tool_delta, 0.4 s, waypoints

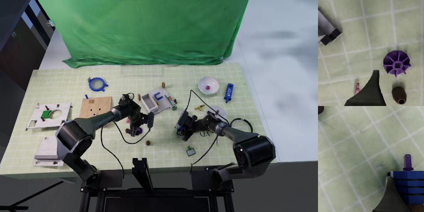R 125 898 365, -45 86 22, 45 1 89, 40. L -108 882 368, 1 100 1, -15 1 -99, 66. Camera 934, 0 87 49, 100 0 0

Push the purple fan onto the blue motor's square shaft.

R500500500500500500488 L500499535500498500499
